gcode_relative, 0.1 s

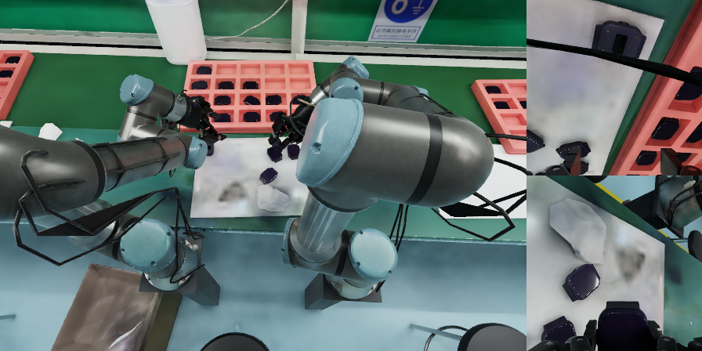R 357 -36 123, -29 63 -72, -12 72 68, 47. L 403 145 130, 26 -55 -79, 95 30 10, 74. Camera -185 -14 930, 47 2 -88, 4 -100 0

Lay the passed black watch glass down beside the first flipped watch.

T1 G91 G1 X6.1 Y4.8 Z7.1 A3.9 B1.2 C0.8 S6.7
T2 G91 G1 X0.5 Y-5.2 Z7.5 A-3.4 B-1.0 C1.3 S74.0
